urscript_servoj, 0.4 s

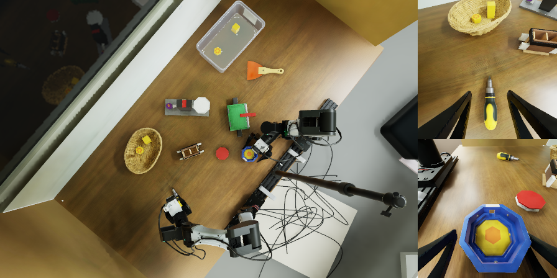R joints 37 102 11 53 -42 -28, 159 16 33, 6 88 -47, 100 -7 -1, 92. L joints 46 93 52 -28 39 59, 305 415 104, 65 -24 -72, -35 -94 0, 54. Camera 314 157 1424, 4 -5 -100, -77 -64 0
servoj([0.6380, 1.7801, 0.1920, 0.9175, -0.7273, -0.4911]) # right
rq_move(3) # right
servoj([0.7998, 1.6229, 0.8994, -0.4906, 0.6785, 1.0349]) # left
rq_move(107) # left

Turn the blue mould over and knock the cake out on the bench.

servoj([0.6390, 1.8044, 0.2063, 0.9053, -0.7269, -0.5081]) # right
rq_move(0) # right
rq_move(105) # left
